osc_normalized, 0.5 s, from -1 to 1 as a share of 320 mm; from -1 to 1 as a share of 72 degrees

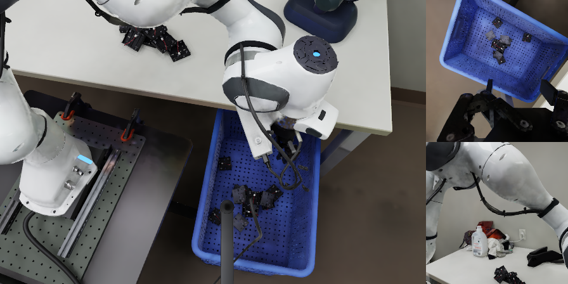R 178 -539 113, 0 0 -100, 84 54 -1, 79. Camera -152 -481 831, 37 12 -92, 30 -95 0

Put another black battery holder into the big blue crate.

[0.010, 0.011, 0.002, 0.002, -0.001, 0.004, -0.76]
